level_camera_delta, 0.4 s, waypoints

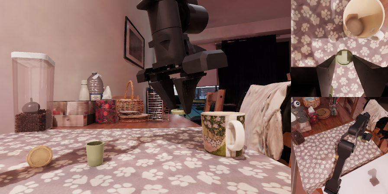R 65 15 316, 17 98 12, 54 1 -84, 32. Camera 109, 0 -2 100, 100 2 0

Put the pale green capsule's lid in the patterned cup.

R503496499501500499495
